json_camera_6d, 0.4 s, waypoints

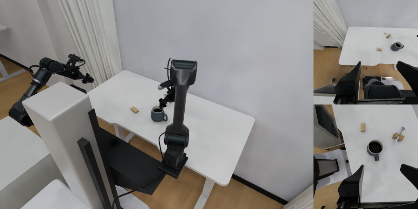R 65 -7 1176, -31 50 81, 76 -39 53, 100. L -397 -150 1098, 38 13 92, 85 34 -40, 100. Camera 943, 0 -77 -64
{"right": {"position": [0.065, -0.007, 1.176], "rotation": [-0.578, -0.773, 0.260, 0.756, -0.388, 0.527], "gripper": 0.100}, "left": {"position": [-0.397, -0.150, 1.098], "rotation": [0.362, -0.932, -0.024, 0.850, 0.340, -0.403], "gripper": 0.100}}

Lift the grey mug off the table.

{"right": {"position": [0.033, 0.003, 1.266], "rotation": [-0.736, -0.675, 0.049, 0.533, -0.535, 0.655], "gripper": 0.100}, "left": {"position": [-0.397, -0.150, 1.098], "rotation": [0.362, -0.932, -0.024, 0.850, 0.340, -0.403], "gripper": 0.100}}
